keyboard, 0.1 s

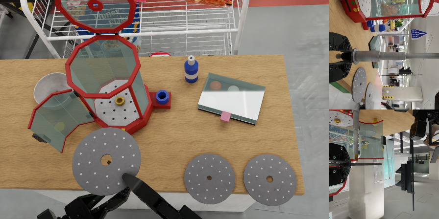R -121 584 129, -78 -1 63, 0 -100 -1, 5. L -168 796 169, 79 6 61, 61 0 -79, 12. Camera 851, -8 90 43, 100 9 0

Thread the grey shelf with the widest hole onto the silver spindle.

R> f15 x5 L> x12
